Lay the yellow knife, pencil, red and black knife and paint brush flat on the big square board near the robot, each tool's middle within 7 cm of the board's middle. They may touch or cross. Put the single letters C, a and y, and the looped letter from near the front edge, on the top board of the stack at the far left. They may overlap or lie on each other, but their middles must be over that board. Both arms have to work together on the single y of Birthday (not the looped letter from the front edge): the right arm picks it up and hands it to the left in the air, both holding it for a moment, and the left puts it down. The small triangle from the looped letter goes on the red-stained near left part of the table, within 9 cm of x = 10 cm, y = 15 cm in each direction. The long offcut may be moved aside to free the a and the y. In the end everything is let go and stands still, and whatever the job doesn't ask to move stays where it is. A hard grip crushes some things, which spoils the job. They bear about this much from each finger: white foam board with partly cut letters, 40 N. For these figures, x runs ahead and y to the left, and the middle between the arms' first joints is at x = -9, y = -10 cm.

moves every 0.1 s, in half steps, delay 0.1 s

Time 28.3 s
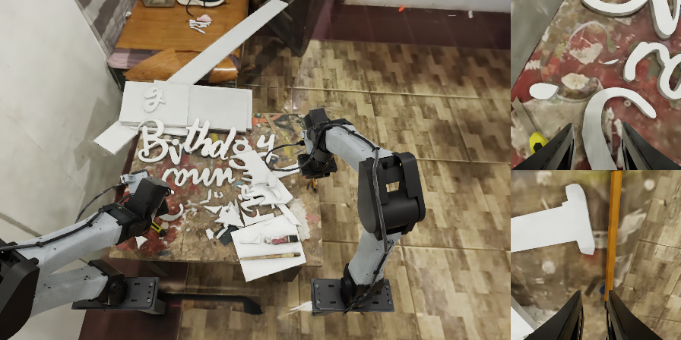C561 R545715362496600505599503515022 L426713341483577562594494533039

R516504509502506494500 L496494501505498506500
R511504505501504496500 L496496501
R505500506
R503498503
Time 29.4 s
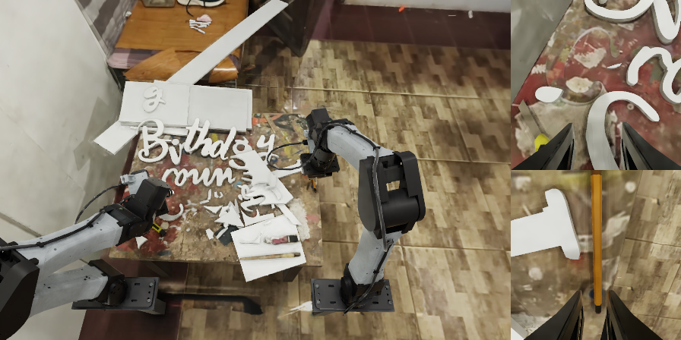C561 R547716362499600506599501512022 L425713341481575563594496533039

R503534503493500496500 L499538498489494501500
R502532501495500496500 L499538496489494501500
R502530501495500496500 L499536498491494502500
R500528500494500498500 L499538496489494503500
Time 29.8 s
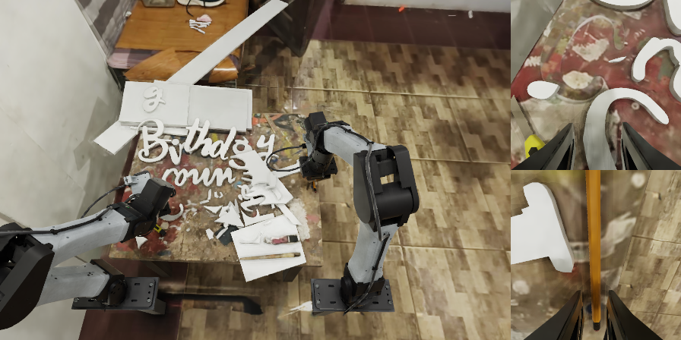C561 R548721363500600502599499512022 L425718341478577560593498536039

R501520498 L497526495491496502500
R501514498 L499512498
R501514496 L501508498
R501514496 L501508498
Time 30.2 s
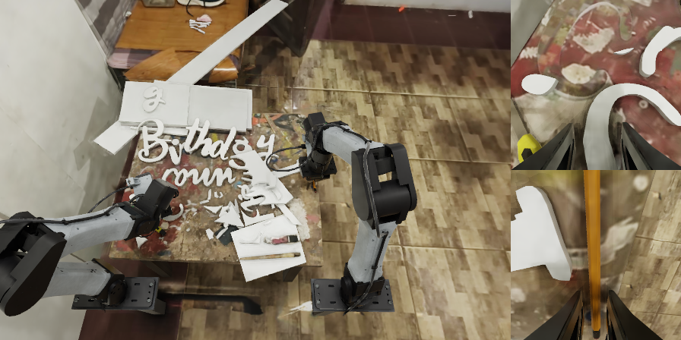C561 R548722363501600501599499512022 L425720341476578558592500538039

R501514496496500499494 L501508498496500499494
R501514496496500499494 L501508498496500499494
R501514496496500499489 L502508499496500499489
R504514495497500497491 L504508499497502497489
R506514493497500497493 L505508497497502497489
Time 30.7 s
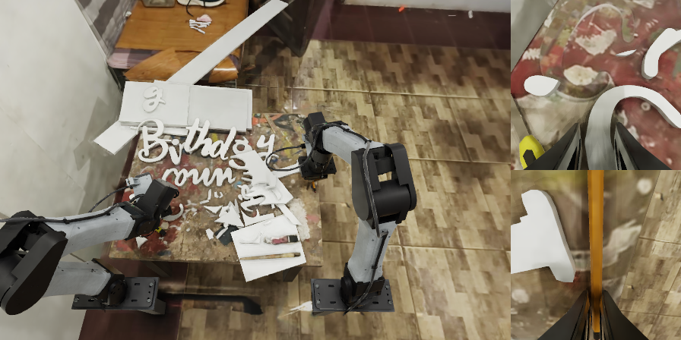C561 R547722363500600502599500512010 L424720341475578558592501539027

R505514491495500496495 L503508497494502498489
R505514491495500496495 L506508495495502496489
R505514491495500496495 L506508495495502496489
R505514491495500496495 L506506495495502496494
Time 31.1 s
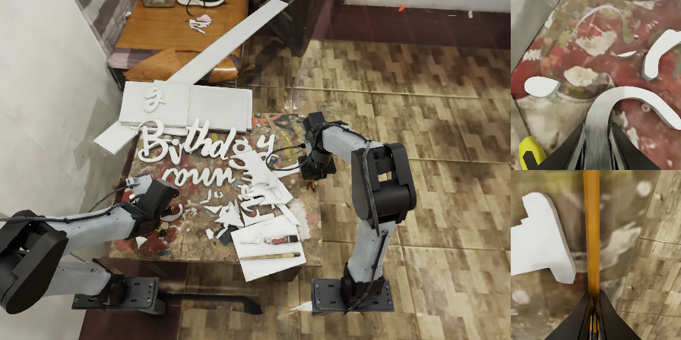C561 R547722364500600502599500512007 L424721341475577558592501539022

R505514491495500496504 L506508495495502496494
R504498499501500498500 L510488503502502492494
R502484507506500500500 L514468508510502488504
R500450513515500500500 L517422513515502486500
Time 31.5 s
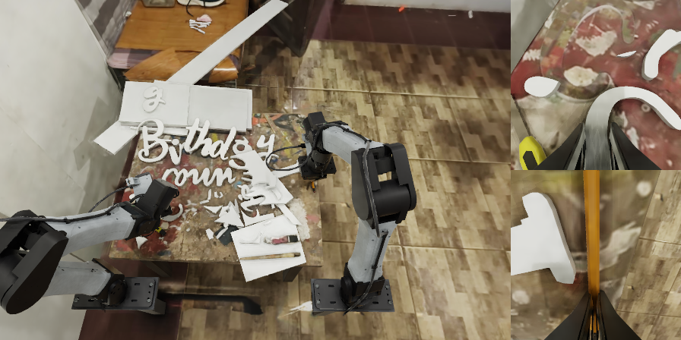C561 R547722364500600502599500512007 L424720341476578558592500538022

R499418518522500502500 L515382519518502487500
R488396497520486502500 L500360565522504490500
R476384474518474503500 L485362602521508494500
R463412448512452501500 L461406628510518503500
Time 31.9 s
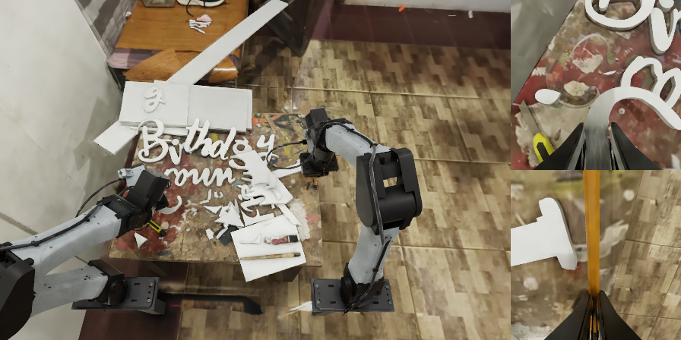C561 R548713363500600507599499514007 L424704347482576562591490539022

R450444429508434500500 L450448642502528509500
R448472406501424498500 L447474651497536512500
R453488390495420494500 L451478654499542512500
R453488390497418497500 L453470661501544511500
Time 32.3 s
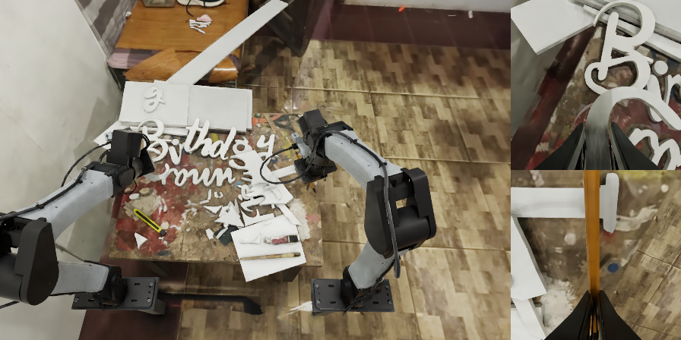C561 R540707352498600509590498544007 L413701371486578561594492532022

R453486390497416497500 L452466663503544511500
R455486391497418497500 L450466663505542512500
R457488392497418497500 L447468660503540511500
R459490390497418497500 L446470657503538511500
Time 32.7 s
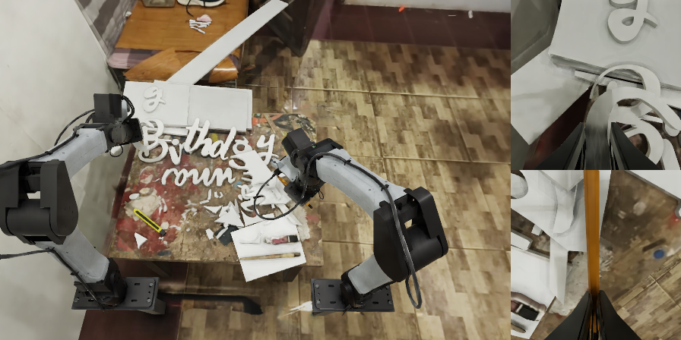C561 R532705337497600506565497576007 L403700397494579561598495516022

R461492391495420496500 L446468657505536510500
R463492391495420496500 L451468638507532510500
R465494392495420496500 L456468621507530510500
R468504395494422498500 L460472607507526510500
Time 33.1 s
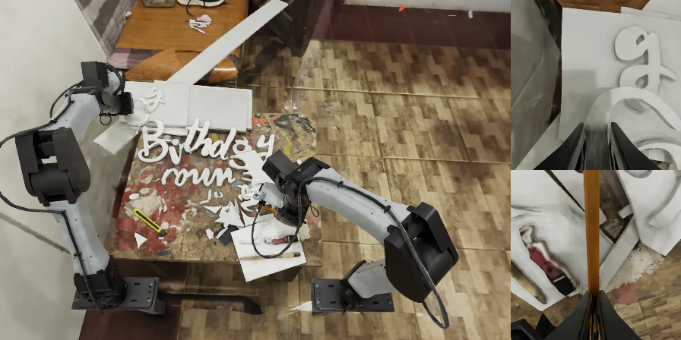C561 R524704321498600503529498596007 L395700420501581559600496503022

R471512398494424498500 L461476605508524509500
R484536420496448499500 L467500584508518509500
R491552439496468499500 L473520565510514507500
R501554461496486499500 L482534534507510506500
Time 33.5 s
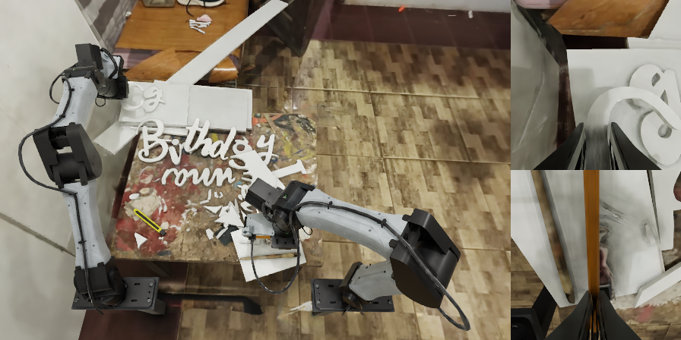C561 R519708311499600502501498600007 L390701434505580560600498495022

R508548471496492499500 L489536518505508506500
R513542477495494496500 L490522512507504506500
R513534477495494496500 L491522504
R511524478495494496500 L490518497
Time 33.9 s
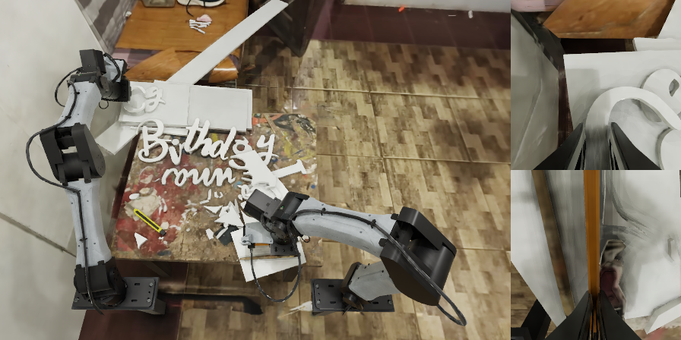C561 R518715309498600502498498600007 L389709437506579561600498492022

R510514480494494498500 L492502500
R510510480496494499500 L491496502
R510508480496494499500 L491494502
R510508480496496499500 L491494502
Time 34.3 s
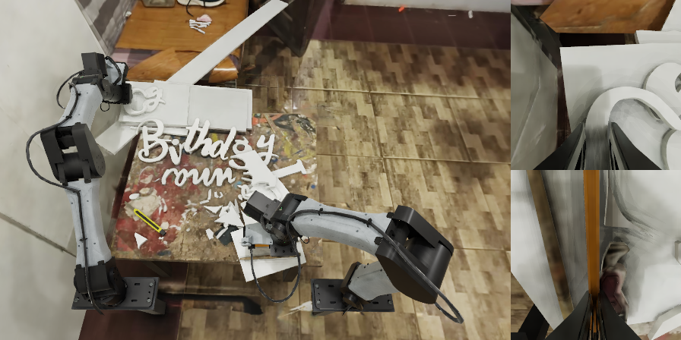C561 R519716309499600502498498600007 L389710437506579561600498492022

R508506481496496499500 L491494502
R504502485 L491496502
R501498490 L492496500
R500498494 L492496500
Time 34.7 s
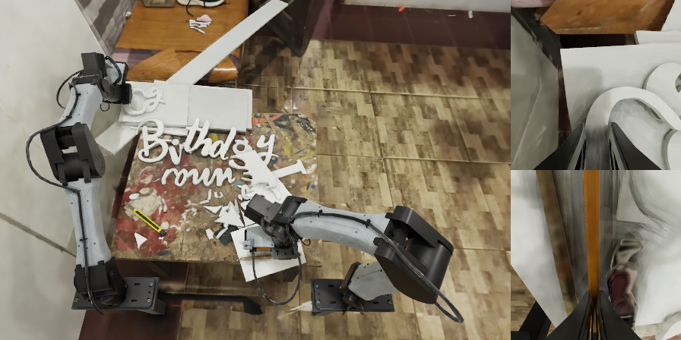C561 R520718307500600500496500600007 L389709437506579561600500491022

R499496496 L494496500
R499496498 L496494501
L498494501
L499494502
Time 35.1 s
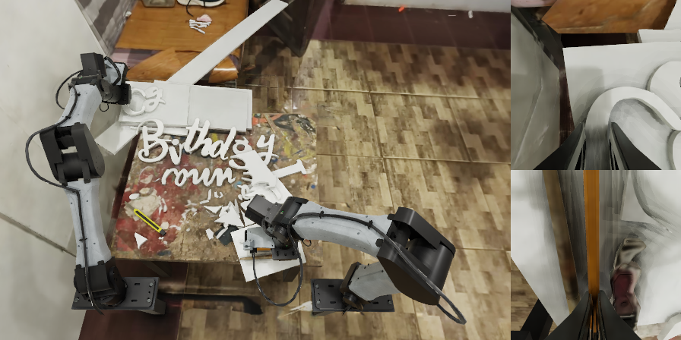C561 R520717307499600500496500600007 L388710437506579561600500491022

L499494502
L499494502
L499494502
L501494502
L502494501
L499494502
L502494501
L502494501
L500494500
L500494500
L500494500
L500496500
R500500500500500500514 L500496500501500498514
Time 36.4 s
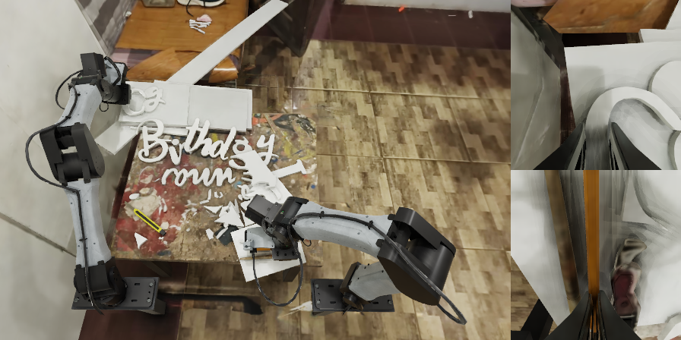C561 R520717307499600500496500600007 L388710437505579561600501491022

R500500500500500500509 L500496500501500498512
L500496500501500498506
L502496501
L500496500
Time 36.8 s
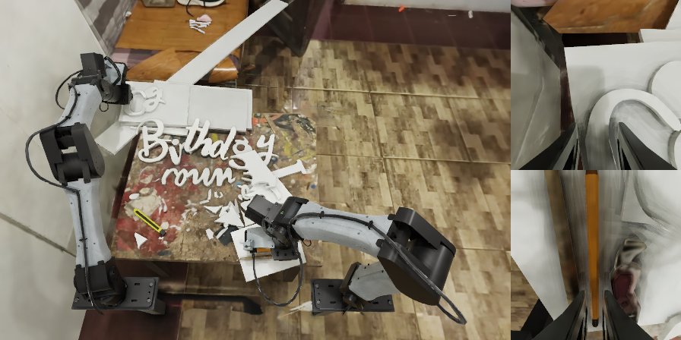C561 R520717307499600500496500600016 L388710437505579561600501491033

L502496501
L500496500
R495486503504500507500 L500474506504500501500
R488470507509500513500 L499454510508500500500
R487444509510500515500 L499410512516500503500
R489426509510500515500 L501378511522502504500
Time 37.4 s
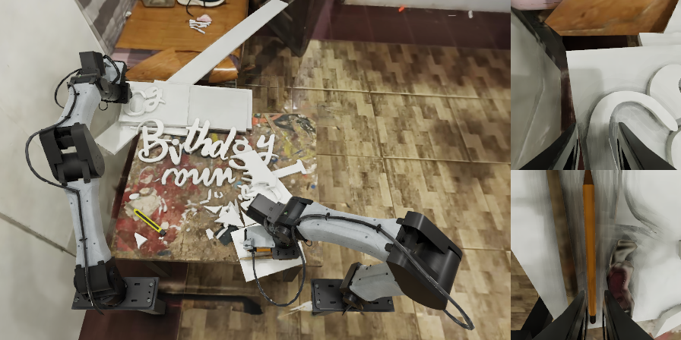C561 R519714307495600503496497600016 L388708437505579562600501491033

R481424528507512512500 L511354476518496501500
R469422549507522512500 L521340444513490498500
R473448565502542509512 L537396394496476491500
R479474573498560506512 L544466363483466487500
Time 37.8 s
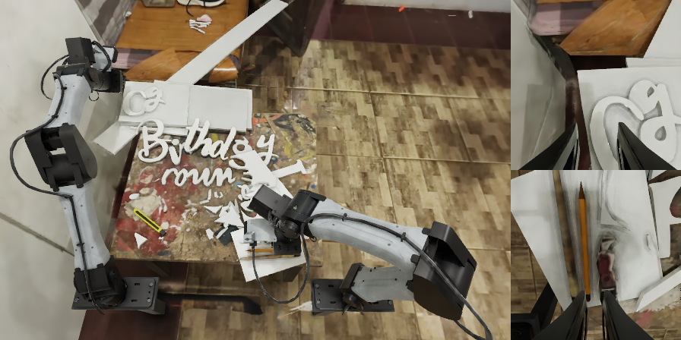C561 R517702311489599507502493600022 L390684429503573568600500495033

R482492576495570503515 L554530349472458483500
R484494577493576502510 L557556346468456482500
R483492580494578505513 L551550346470452481500
R483492580494580505509 L547536345472450481500
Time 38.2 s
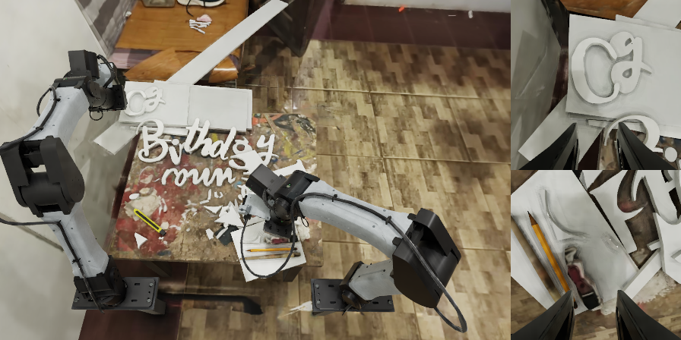C561 R515702321491599507535496594041 L400688403500584555599491515033

R485494581494580505513 L545528344472450483500
R485494581494582505509 L547532345472450483500
R485496581495582503513 L547538345472450483500
R485496581495582503509 L546540343472448483500
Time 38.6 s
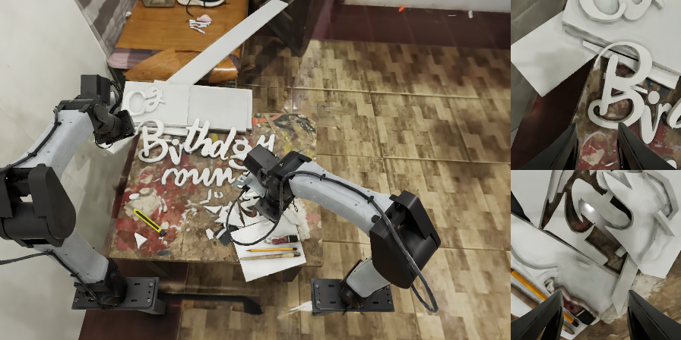C561 R513702331492599507563499578056 L407691379498591542593486535033

R487498582495582503513 L546540343472448483500
R490498585495582503509 L545540344472448483500
R490498585495582503513 L545540344471448485500
R490500585495582503509 L546542343469448485500
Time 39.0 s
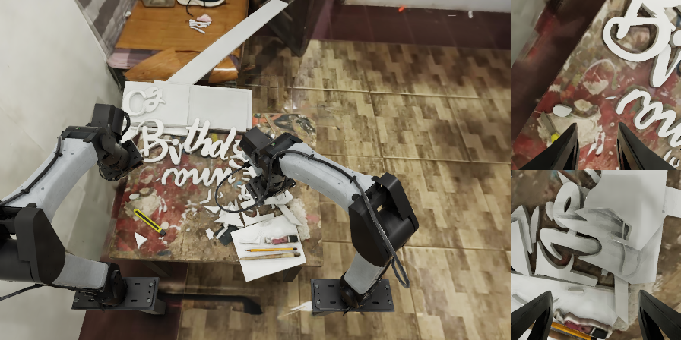C561 R511702342494600506587502549073 L416695352499596526581485557033

R490506583497582503512 L542554362473452486500
R490512583497580503508 L537566380477458487500
R494522569498560501500 L527580416482470491500
R497532560498538499500 L516586446488480497500
